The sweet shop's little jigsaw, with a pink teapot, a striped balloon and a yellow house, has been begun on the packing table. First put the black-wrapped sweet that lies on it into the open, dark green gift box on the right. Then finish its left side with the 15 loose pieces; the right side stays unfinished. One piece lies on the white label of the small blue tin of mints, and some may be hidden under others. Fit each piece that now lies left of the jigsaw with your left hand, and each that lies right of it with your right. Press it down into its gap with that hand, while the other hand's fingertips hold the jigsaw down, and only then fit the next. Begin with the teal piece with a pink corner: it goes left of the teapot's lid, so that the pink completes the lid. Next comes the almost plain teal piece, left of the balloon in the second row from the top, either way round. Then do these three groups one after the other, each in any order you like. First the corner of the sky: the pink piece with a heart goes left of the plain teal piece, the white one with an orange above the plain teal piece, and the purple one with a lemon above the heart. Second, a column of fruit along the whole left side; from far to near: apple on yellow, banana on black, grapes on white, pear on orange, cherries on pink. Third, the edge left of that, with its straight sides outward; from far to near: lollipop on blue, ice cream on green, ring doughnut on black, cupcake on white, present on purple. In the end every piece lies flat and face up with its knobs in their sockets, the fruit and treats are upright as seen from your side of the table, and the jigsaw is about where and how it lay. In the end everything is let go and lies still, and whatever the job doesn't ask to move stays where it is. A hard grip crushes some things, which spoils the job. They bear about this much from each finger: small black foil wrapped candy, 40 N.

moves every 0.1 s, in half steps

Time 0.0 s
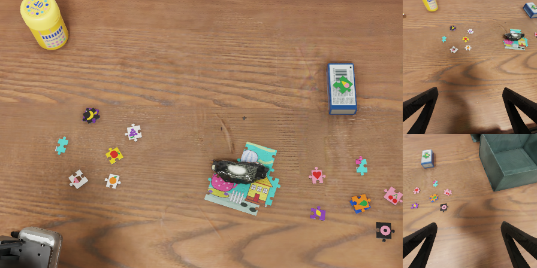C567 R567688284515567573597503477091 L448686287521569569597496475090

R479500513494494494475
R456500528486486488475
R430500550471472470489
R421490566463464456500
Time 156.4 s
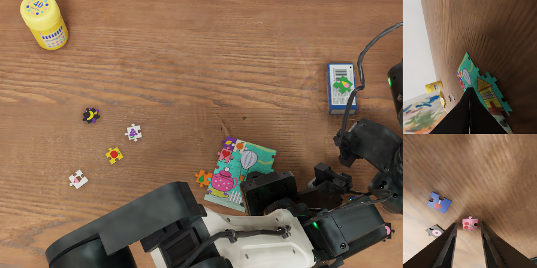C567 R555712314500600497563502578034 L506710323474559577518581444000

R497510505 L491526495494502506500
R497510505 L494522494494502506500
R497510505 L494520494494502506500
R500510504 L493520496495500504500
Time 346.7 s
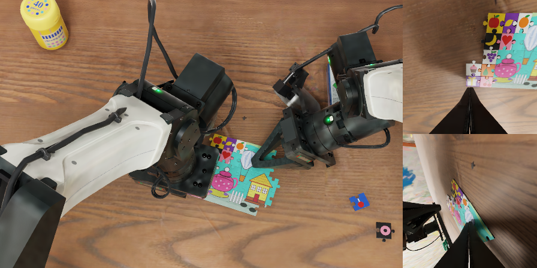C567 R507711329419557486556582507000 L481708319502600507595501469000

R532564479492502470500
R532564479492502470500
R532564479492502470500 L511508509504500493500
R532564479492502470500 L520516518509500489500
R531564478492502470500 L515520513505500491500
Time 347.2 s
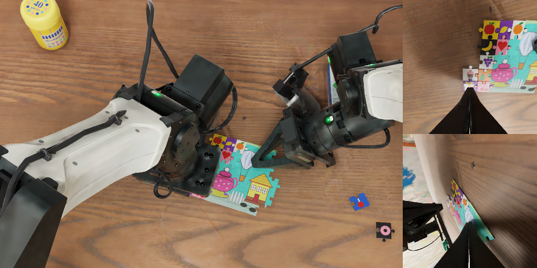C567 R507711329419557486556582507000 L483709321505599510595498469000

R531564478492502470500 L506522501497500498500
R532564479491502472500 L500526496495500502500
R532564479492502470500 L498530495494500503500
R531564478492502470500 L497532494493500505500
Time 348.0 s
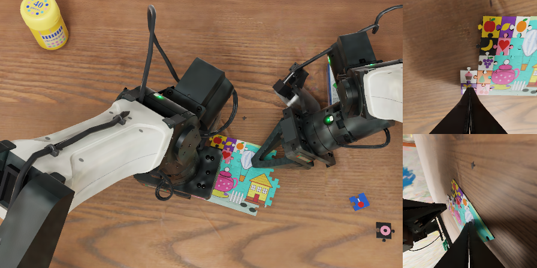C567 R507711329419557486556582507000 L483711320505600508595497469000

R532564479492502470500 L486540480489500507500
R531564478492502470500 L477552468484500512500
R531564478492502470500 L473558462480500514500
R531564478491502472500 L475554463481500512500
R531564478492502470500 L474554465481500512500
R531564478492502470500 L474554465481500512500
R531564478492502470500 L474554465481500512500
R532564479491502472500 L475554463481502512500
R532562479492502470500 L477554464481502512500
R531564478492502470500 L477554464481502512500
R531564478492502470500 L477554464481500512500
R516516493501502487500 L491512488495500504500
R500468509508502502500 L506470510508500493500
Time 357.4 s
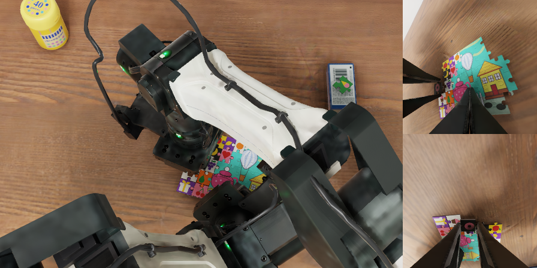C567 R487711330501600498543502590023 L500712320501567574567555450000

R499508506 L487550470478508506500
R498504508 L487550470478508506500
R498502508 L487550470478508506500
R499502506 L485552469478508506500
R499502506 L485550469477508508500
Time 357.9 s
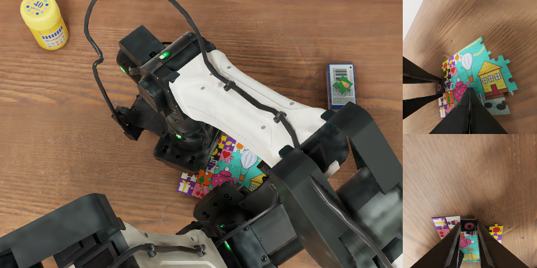C567 R487711330501600498542502591023 L500712320501567574567555450000

R499502506 L485552469477508508500
R497502505 L487550470478508506500
R497500505 L487550470478508506500
R498498503 L487550470478508506500
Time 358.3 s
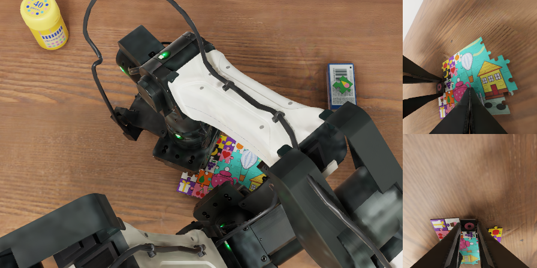C567 R486712331501600498541502591023 L500712320501567574567555450000

L485552469477508508500
L485552469477508508500
L487550470478508506500
R501500498498494499500 L487550470478508506500
R499500497498488499500 L487550470478508506500
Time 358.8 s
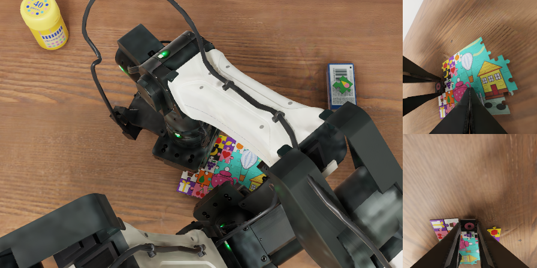C567 R486711331501600498540501592023 L500712320501567574567555450000

R502502497498488499500 L485550469477508508500
R502502497498492499500 L485552469477508508500
R503502495 L487550470478508506500
R502502497 L487550470478508506500
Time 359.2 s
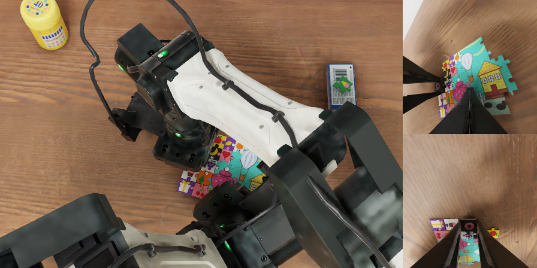C567 R486711331501600499536501593023 L500712320501567574567555450000

R502502497 L485550469478508506500
R502502497 L485550469478508506500
L485552469477508508500
L485552469477508508500
L487550470478508506500
L487550470478508506500
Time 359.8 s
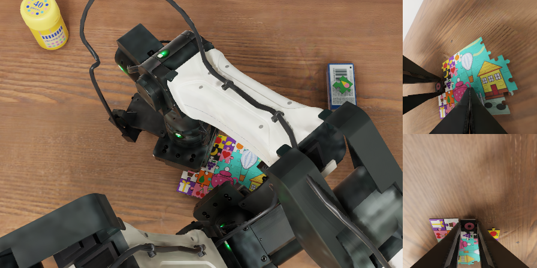C567 R486712331501600498536501593023 L500712320501567574567555450000

L487550470478508506500
L485550469477508508500
R499500497 L485552469477508508500
R500500496497500501500 L487550470478508506500
R500500496 L487550470478508506500
L487550470478508506500
L485550469478508506500
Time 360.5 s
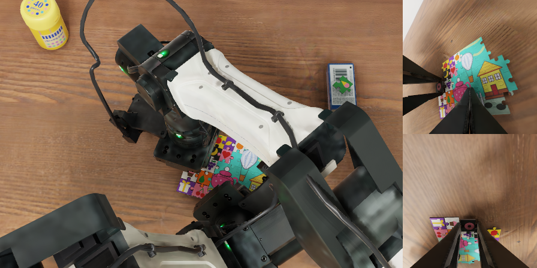C567 R486712331502600498536502593023 L500712320501567574567555450000

L485550469477508508500
L485552469477508508500
L487550470478508506500
L487550470478508506500
L487550470478508506500
R500500500500500500514 L485550469478508506500
R500500500500500500512 L485550469477508508500
R500500500500500500507 L485552469477508508500
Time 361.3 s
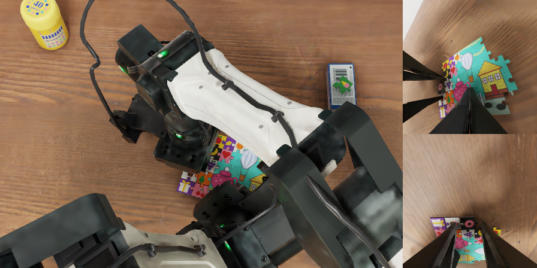C567 R486712331502600497536502593035 L500712320501567574567555450000

L487550470478508506500
L487550470478508506500
L487550470478508506500
R499492502 L487550470478508506500
R498484503503500502500 L485552469477508508500
R493480508504500505500 L485552469477508508500
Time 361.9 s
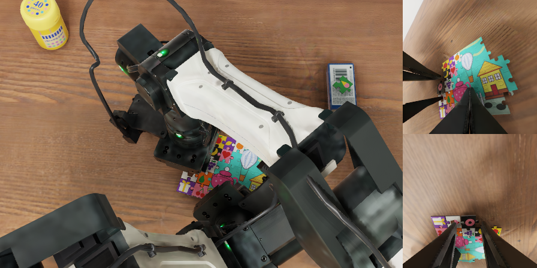C567 R487711330502600497536502593035 L500712320501567574567555450000

R493476508506500506500 L487550470478508506500
R488476516511500509500 L487550470478508506500
R484476523516500512500 L487550470478508506500
R489476519514500508500 L485550469478508506500
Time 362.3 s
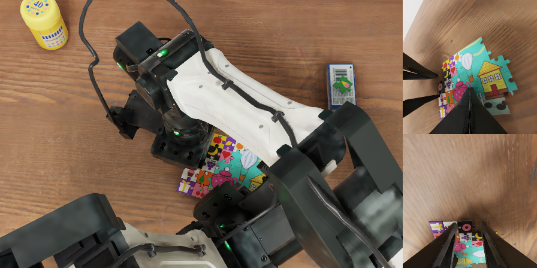C567 R485711333499600500536500593035 L500712320501567574567555450000

R502476505507500504500 L485552469477508508500
R504476500 L485552469477508508500
R504476500 L487550470478508506500
R504476500506500501500 L487550470478508506500
R504476500506500501500 L485550469478508506500
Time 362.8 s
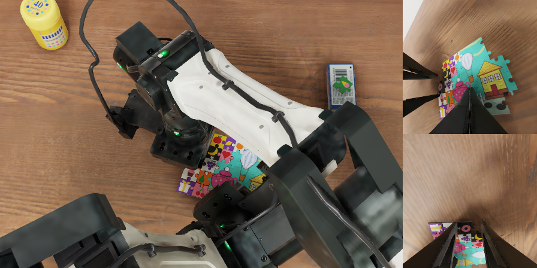C567 R485711332499600501536500593035 L500712320501567574567555450000

R502476504506500501500 L485550469477508508500
R500478504505500503500 L485552469477508508500
R500488504 L487550470478508506500
L487550470478508506500
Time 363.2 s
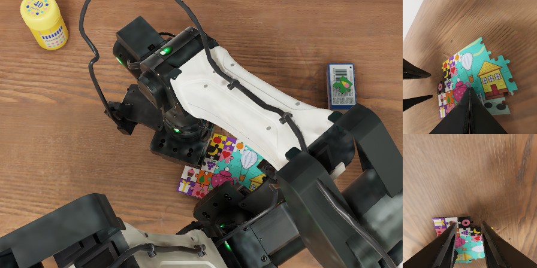C567 R484708333497600503535498593035 L500712320501567574567555450000

R503504499 L487550470478508506500
R503504499 L485550469478508506500
L485552469477508508500
L485552469477508508500
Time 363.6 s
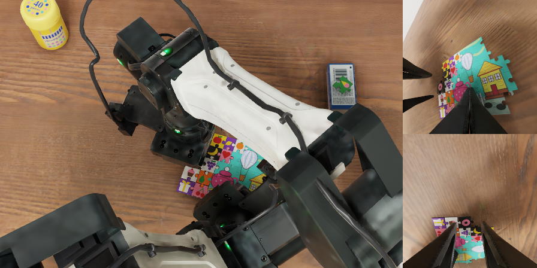C567 R485708333497600503535498594035 L500712320501567574567555450000

L487550470478508506500
R498500503503500502464 L487550470478508506500
R496500507505500503464 L487550470478508506500
R498500503503500502489 L485550469477508508500
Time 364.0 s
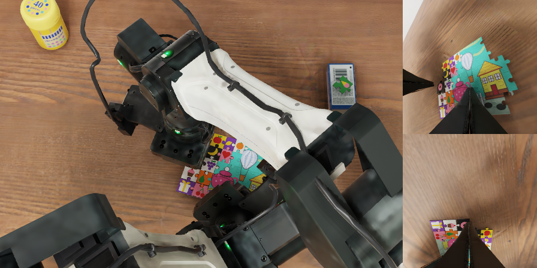C567 R484709333496600504535497593000 L500712320501567574567555450000

L485552469477508508500
R500496500 L487550470478508506500
L487550470478508506500
R501500498 L487550470478508506500
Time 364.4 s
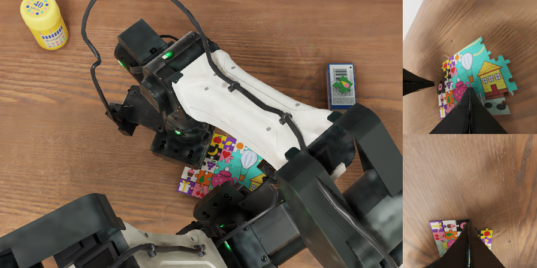C567 R484709333496600505535497593000 L500712320501567574567555450000

R501504498498500499500 L485550469478508506500
R502510497 L485550469477508508500
R502516497497500498500 L485552469477508508500
R503520495495500497500 L487550470478508506500
R506526494493500496500 L487550470478508506500
R506528494493500496500 L487550470478508506500
R505532491492500493500 L485550469477508508500
R505532491492500493500 L485550469477508508500
R506530494493500496500 L487550470478508506500
R503530495493500496500 L487550470478508506500
R504532493493500496500 L487550470478508506500
R504532493493500496500 L487550470478508506500
R507532492492500493500 L485550469478508506500
R507530492494500494500 L485552469477508508500
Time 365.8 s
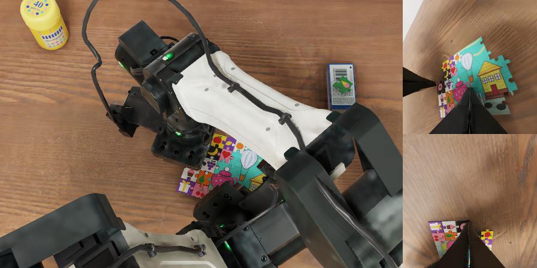C567 R485711333497600504535497594000 L500712320501567574567555450000

R502524497 L485552469477508508500
R500510500 L487550470478508506500
R501508498 L487550470478508506500
R500506500 L487550470478508506500
R501506498 L485550469478508506500
R500506500 L485552469477508508500
R500506500 L485552469477508508500
R500506500 L487550470478508506500
R506504497498500496500 L487550470478508506500
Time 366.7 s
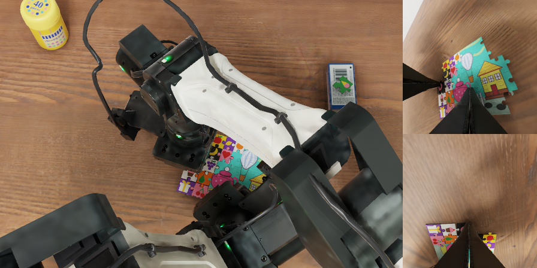C567 R485712333498600503535498594000 L500712320501567574567555450000

R512500495497500494500 L487550470478508506500
R514496496498500495500 L485550469478508506500
R515492494499500493500 L485552469477508508500
R514488496 L485552469477508508500
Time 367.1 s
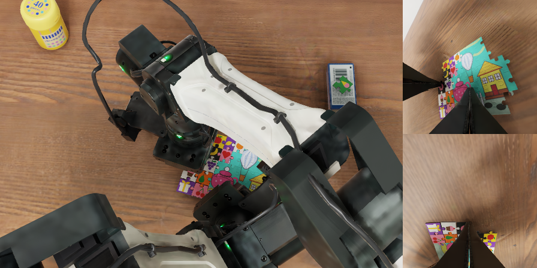C567 R486712332499600502535498594000 L500712320501567574567555450000

R511486497 L487550470478508506500
R506484501504500498500 L487550470478508506500
R502482504 L487550470478508506500
R500478504 L485552469477508508500
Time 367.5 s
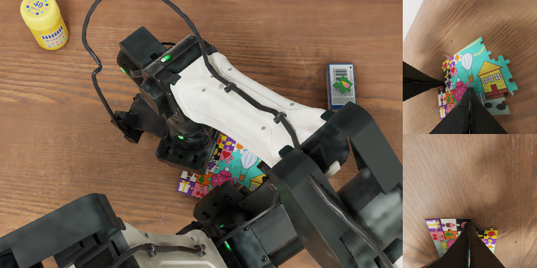C567 R487712332501600501535498594000 L500712320501567574567555450000

R500476504505500503500 L485550469477508508500
R497474505505500503500 L487550470478508506500
R497472505507500504500 L487550470478508506500
R496468507507500504500 L487550470478508506500
R497464505507500504500 L485550469478508506500
R497466498503500506500 L485550469477508508500
R496466491499500511500 L485552469477508508500
R496466491500500509500 L487550470478508506500
R498466492500500509500 L487550470478508506500
R497466494500500509500 L485550469478508506500
R497466494500500509500 L485550469478508506500
R497466494501500507500 L485552469477508508500
R498466495501500507500 L485552469477508508500
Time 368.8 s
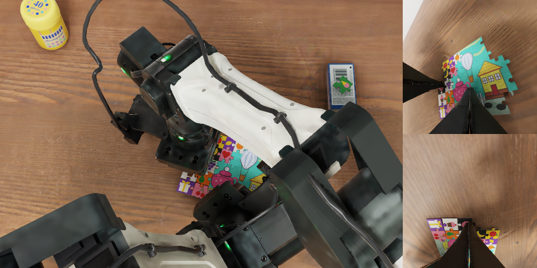C567 R487712331501600500535500594000 L500712320501567574567555450000

R498468496501500507500 L487550470478508506500
R496470502503500506500 L487550470478508506500
R495476504504500505500 L485550469478508506500
R499488502 L485550469477508508500
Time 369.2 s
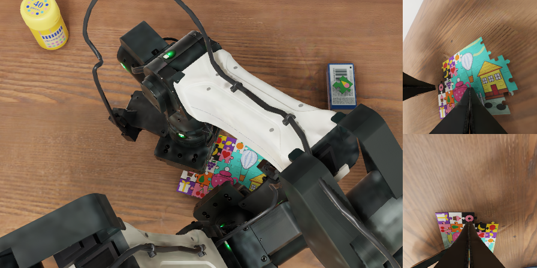C567 R486708330497600501535500594000 L500712320501567574567555450000

R502498501 L485552469477508508500
L487550470478508506500
L487550470478508506500
L487550470478508506500
R494510506502500504500 L485550469478508506500
R487520511505500507500 L485550469477508508500
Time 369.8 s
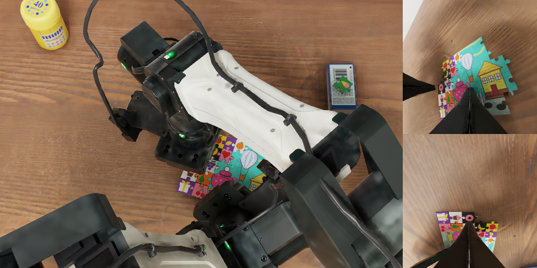C567 R486708331497600501535500594000 L500712320501567574567555450000

R490524506502500504500 L485552469477508508500
R497524498497500501500 L487550470478508506500
R500526496 L487550470478508506500
R503530495495500497500 L487550470478508506500
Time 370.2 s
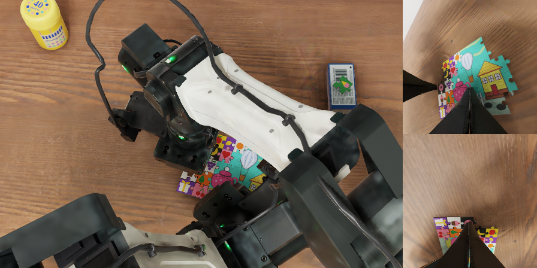C567 R485710331495600502535499594000 L500712320501567574567555450000

R503532495493500496500 L485550469477508508500
R503532495493500496500 L485552469477508508500
R500532496495500497500 L487550470478508506500
R500534496495500497500 L487550470478508506500
R511550485489500491500 L485550469478508506500
R520568477486500488500 L485550469478508506500
R529592466480500482500 L485552469477508508500
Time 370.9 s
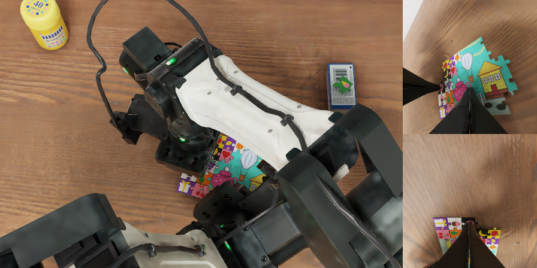C567 R486711330496600501534501594000 L500712320501567574567555450000

R539608455476500477500 L485552469477508508500
R534596464479500481500 L487550470478508506500
R534596464479500481500 L487550470478508506500
R531596465479500481500 L487550470478508506500
R531596465480500482500 L485550469477508508500
R530596464480500482500 L485552469477508508500
R532596463479500481500 L487550470478508506500
R532596463479500481500 L487550470478508506500
R531594465479500481500 L488550468478508506500
R512534486492500493500 L485550469478508506500
R493472508506500506500 L487550470478508506500
R493466508506500506500 L485552469477508508500
R492462509508500507500 L485552469477508508500
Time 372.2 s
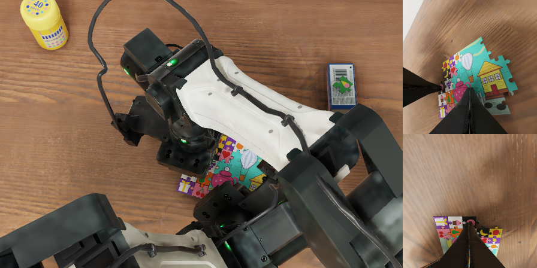C567 R486710330496600502534500594000 L500712320501567574567555450000

R498452512506510506500 L487550470478508506500
R506446515502520504500 L487550470478508506500
R533448528500552504500 L487550470478508506500
R551448552503582506500 L485550469477508508500
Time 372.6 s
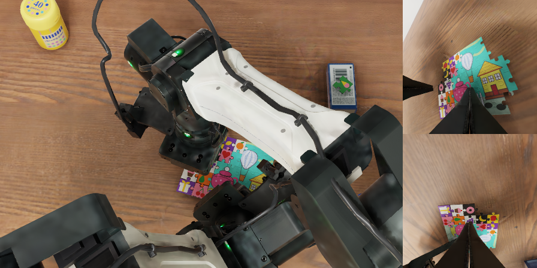C567 R489705330497600500545501589000 L500712320501567574567555450000

R573456562503602506539 L485550469477508508500
R582470562502610505539 L487550470478508506500
R584482554500612504522 L487550470478508506500
R588490547498614503500 L487550470478508506500
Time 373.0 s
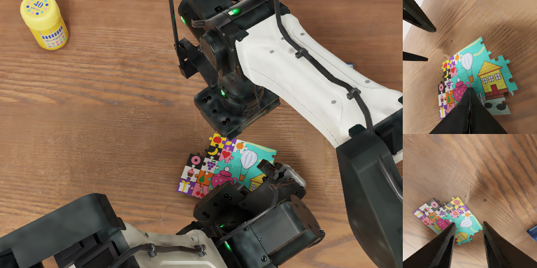C567 R503701340496600503584502554038 L500712320501567574567555450000

R589494541496614502500 L485550469478508506500
R592496541496614502500 L485550469478508506500
R593496539497616501500 L485552469477508508500
R593496539497616501500 L485552469477508508500
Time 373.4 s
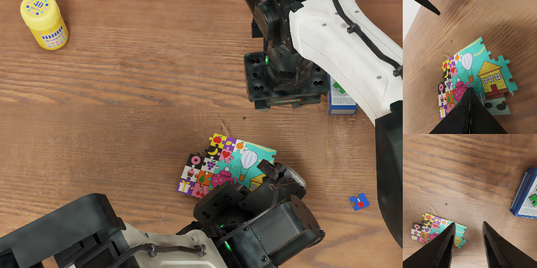C567 R518701347496600503600503501038 L500712320501567574567555450000

R592496541497616501500 L487550470478508506500
R592494545499614502500 L485550469478508506500
R583494549502604501500 L485550469478508506500
R573498550503596499500 L485552469477508508500
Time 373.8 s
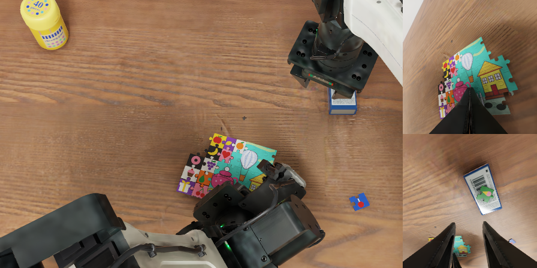C567 R533698352497600503586504449038 L500712320501567574567555450000

R556510539501570498500 L485552469477508508500
R546522533499548497500 L487550470478508506500
R529528521497528498500 L485550469478508506500
R518526517498516496500 L487550470478508506500
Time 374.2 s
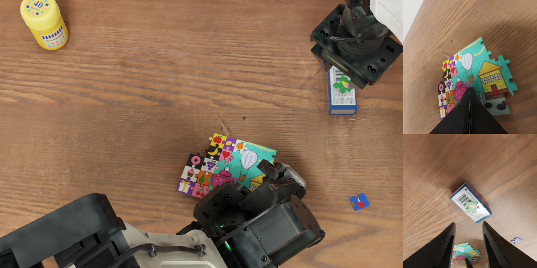C567 R539698356497600504572505431038 L500712320501567574567555450000

R508522514498510496500 L485552469477508508500
R507522513498508496500 L486552467477508508500
R507522513498506496500 L487550470478508506500
R507522513498506496500 L487550470478508506500
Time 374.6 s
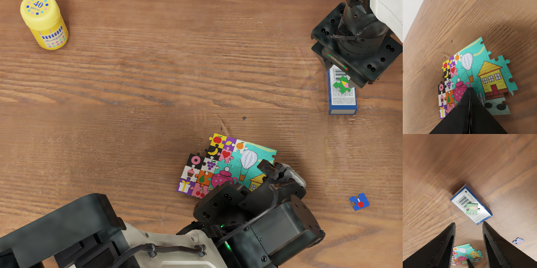C567 R539699356497600504571505430038 L500712320501567574567555450000

R507520508498506496500 L485550469478508506500
R506510506 L485550469478508506500
R506502506 L485552469477508508500
R504498505 L485552469477508508500
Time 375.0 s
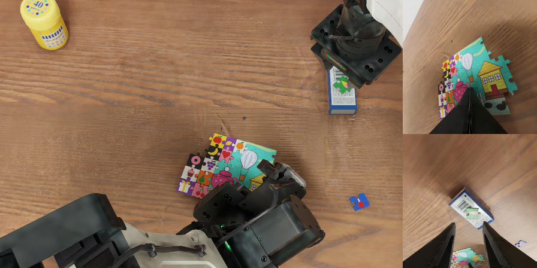C567 R540700357498600504569504428038 L500712320501567574567555450000

L487550470478508506500
L488550468478508506500
L487550470478508506500
L487550470478508506500
L485550469478508506500
L485552469477508508500
R504518498496500500500 L485552469477508508500
R509536496494502499500 L487550470478508506500
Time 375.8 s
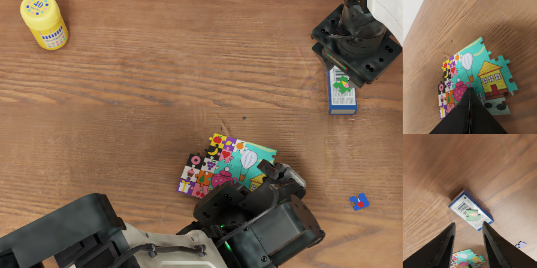C567 R541702357499600503569503428038 L500712320501567574567555450000

R508540493491502500500 L488550468478508506500
R505536491491500500500 L487550470478508506500
R502526492494500499500 L485550469478508506500
R499520493 L487550470478508506500
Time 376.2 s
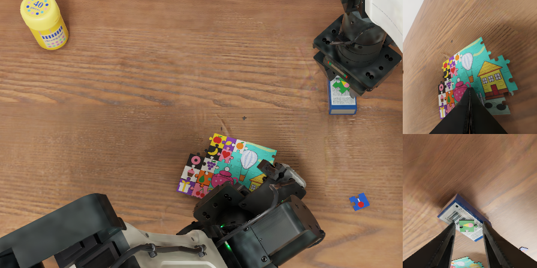C567 R542707356500600498568499427038 L500712320501567575567555450000

R498514495 L485552469477508508500
R499514493496500500500 L485552469477508508500
R500514491 L487550470478508506500
R499514493 L487550470478508506500
R498514495 L487550470478508506500
R498514495 L485550469478508506500
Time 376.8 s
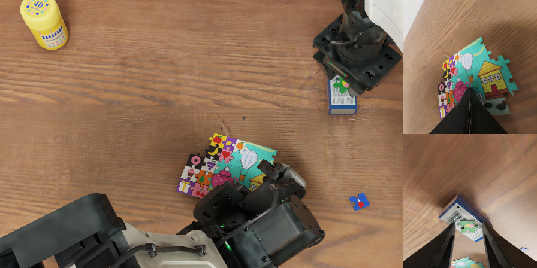C567 R542707357500600499568499427038 L500712320501567575567555450000

R498512495497500501478 L485550469478508506500
R498510495497500501478 L485552469477508508500
R499512493496500500490 L485552469477508508500
R500512491496500500494 L487550470478508506500
